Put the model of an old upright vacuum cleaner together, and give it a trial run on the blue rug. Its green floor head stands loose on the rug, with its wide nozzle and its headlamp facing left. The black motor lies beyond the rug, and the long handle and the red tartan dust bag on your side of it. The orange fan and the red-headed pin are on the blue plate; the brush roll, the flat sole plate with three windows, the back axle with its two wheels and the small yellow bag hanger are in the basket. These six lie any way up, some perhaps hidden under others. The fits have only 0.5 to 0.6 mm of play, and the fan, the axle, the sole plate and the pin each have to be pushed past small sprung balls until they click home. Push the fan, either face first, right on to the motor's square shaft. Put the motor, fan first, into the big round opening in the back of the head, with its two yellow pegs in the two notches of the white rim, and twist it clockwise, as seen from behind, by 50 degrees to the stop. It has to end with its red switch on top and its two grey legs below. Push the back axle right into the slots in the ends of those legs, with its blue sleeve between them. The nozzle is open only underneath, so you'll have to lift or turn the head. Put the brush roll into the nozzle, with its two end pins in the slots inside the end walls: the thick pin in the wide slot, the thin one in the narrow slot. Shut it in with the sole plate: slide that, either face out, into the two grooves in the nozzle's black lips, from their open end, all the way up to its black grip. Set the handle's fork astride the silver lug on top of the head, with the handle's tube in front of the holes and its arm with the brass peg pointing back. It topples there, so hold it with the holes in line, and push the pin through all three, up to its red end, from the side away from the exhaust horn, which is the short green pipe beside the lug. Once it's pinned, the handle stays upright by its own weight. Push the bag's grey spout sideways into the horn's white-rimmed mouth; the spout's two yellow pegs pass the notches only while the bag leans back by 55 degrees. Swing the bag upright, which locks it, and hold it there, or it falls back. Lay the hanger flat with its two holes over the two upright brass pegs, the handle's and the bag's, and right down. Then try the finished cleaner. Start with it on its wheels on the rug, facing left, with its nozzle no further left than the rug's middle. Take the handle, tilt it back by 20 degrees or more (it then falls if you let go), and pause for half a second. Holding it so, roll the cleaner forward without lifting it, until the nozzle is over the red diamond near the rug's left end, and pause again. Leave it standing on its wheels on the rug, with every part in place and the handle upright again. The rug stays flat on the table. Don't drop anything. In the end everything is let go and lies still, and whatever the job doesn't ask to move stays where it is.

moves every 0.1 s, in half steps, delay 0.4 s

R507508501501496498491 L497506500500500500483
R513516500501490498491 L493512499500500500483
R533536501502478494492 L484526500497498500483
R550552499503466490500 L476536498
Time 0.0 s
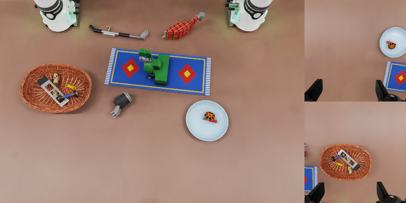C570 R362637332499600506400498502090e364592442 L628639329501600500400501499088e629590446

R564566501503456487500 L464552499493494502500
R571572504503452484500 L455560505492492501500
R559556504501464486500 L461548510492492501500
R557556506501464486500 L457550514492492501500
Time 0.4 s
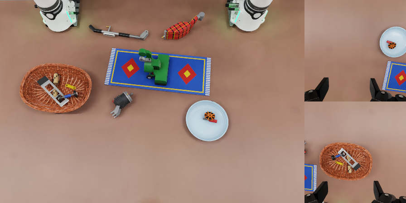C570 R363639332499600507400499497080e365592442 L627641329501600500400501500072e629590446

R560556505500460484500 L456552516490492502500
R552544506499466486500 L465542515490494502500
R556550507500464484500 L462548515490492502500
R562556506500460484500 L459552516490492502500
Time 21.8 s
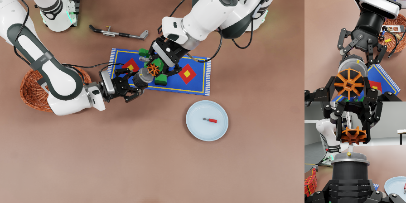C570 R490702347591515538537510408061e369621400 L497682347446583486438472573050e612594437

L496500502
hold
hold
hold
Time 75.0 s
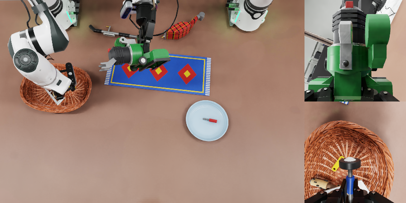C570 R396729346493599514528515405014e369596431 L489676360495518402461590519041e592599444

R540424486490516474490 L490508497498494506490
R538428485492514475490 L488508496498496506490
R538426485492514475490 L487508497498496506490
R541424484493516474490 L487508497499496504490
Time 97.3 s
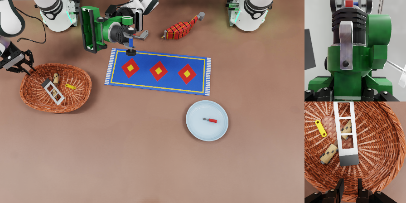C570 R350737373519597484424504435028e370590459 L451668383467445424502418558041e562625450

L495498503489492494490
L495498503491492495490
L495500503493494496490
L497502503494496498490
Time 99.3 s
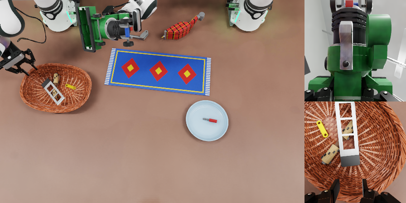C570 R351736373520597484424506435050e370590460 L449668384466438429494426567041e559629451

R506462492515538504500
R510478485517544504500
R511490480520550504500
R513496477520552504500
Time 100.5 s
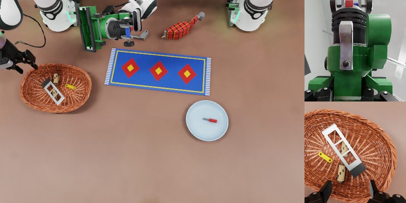C570 R358721366517598489402515484068e379591467 L449668384467439428494426567041e559629452

R517504467520552504500
R518504465520554504500
R516504464519554505500
R518504463517554504500
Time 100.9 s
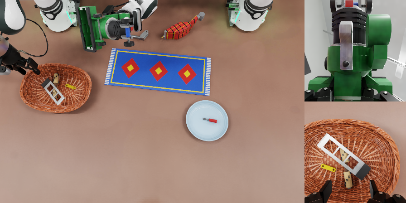C570 R362721362516598492402516512068e378591462 L449668384466439428494425566041e559629452

R519504464516554505500
R519504464516554505500
R519504464518552507500
R519504464518552507500
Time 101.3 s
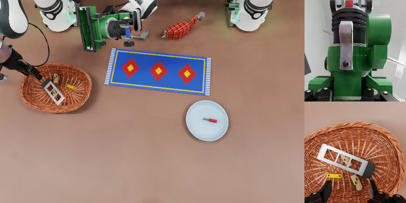C570 R365721359514599497409514539068e377591458 L449668384466439428494425566041e559629452

R520504462515554507500
R522504461515554507500
R522504461515554507500
R522504461514554509500
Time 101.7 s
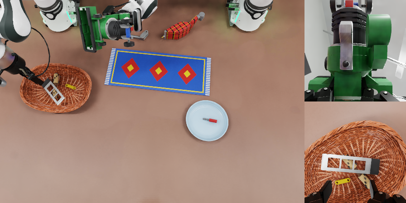C570 R368721355512599501423509563068e374591453 L449668384467439428494425566041e559629451

R522504461514554509500
R523504459514552509500
R524502461514552509500
R526502459512554510500
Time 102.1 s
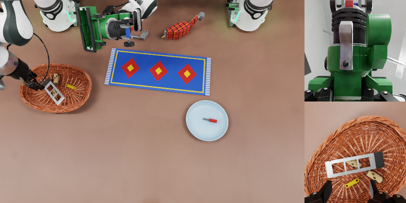C570 R372722351510599505442502582068e370591448 L449668384466439428494425566041e559629451

R526502459512554510500
R528502459511554512500
R531504458511552512500
R531504458510552513500
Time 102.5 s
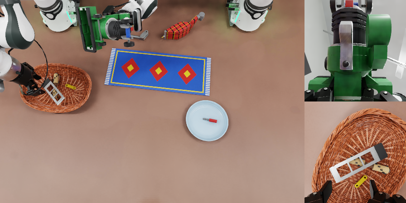C570 R374722347508599509466494594068e365592443 L449668384467439428494425566041e559629451

R528504459510552513500
R526504459510554513500
R524506458510554516500
R524506458510554516500
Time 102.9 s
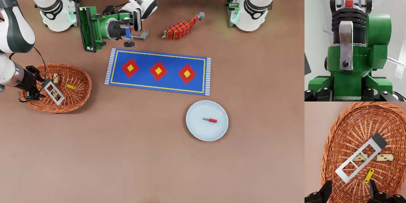C570 R378721344507599513493487599068e361594438 L449668384467439428494425566041e559629451

R525506456509552518500
R525506456509552518500
R521506458509550518500
R519508461507544516500
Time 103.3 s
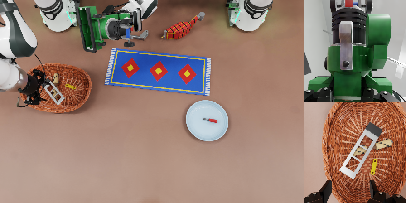C570 R382721340506598517521482596068e358596432 L449668384467439428494425566041e559629451

R515508463506538515500
R510508469503526513500
R508508471503524513500
R507506472503524515500
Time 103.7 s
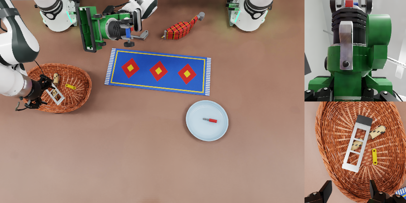C570 R386721336505598521545479587068e357599427 L449668384467439428494425566041e559629451

R508506471503528515500
R511506470503526515500
R507508475500518513500e513514475
R502508478500512510500e511512480
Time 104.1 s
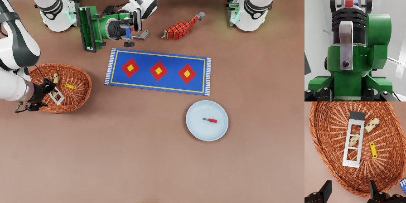C570 R388721334505597523558478579068e356601423 L449668384467439428494425566041e559629451

R500508482500508510500
R501506486499506507500
R503504487499506507500
R504504488499504507500
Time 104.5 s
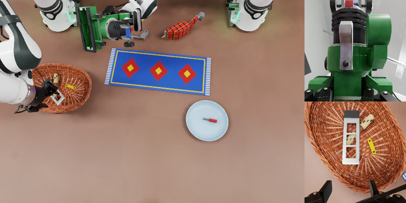C570 R389721332504597525566479572068e357602421 L449668384467439428494425566041e559629451

R503506490499504507500
R500506490
R498504493
R495502496
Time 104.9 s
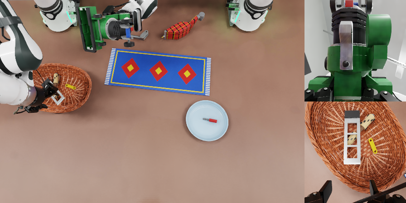C570 R389721331503597525568480571068e358602420 L449668384467439428494425566041e559629451

R496500499
hold
hold
hold
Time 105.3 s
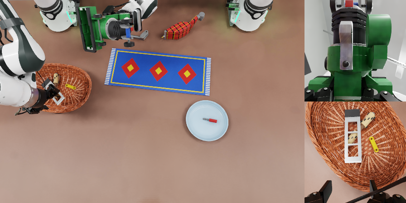C570 R389722330501597525569482570068e358603419 L449668384467439428494425566041e559629451

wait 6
R502528510498498499500
R503556518498500496500
R505580522
R503578518
R501576514
R501564508e505510484
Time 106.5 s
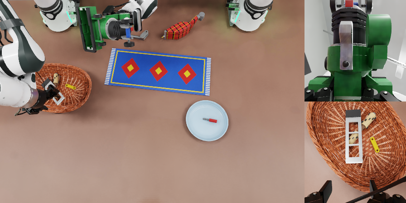C570 R389723330500597525569482570068e358604418 L449668384467439428494425566041e559629451

R501556506495502496500e510508488
R503548505
R506540508
R508526506
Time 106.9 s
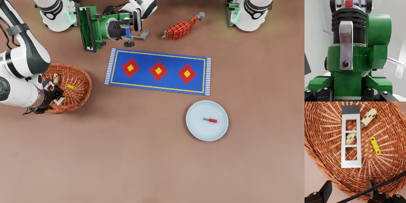C570 R390733333501597525569481570068e357605416 L449668384467439428494425566041e559629451

R506524505
R506524502
R505528504
R505530504
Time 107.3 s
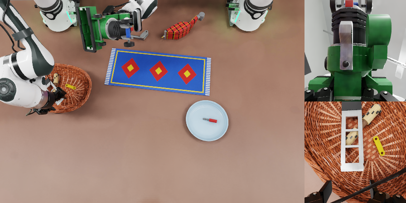C570 R389739334501597524569482570068e358606415 L449668384466439428494425566041e559629451

R505530504e515504491
R504524501e515504494
R507518501
R510512500
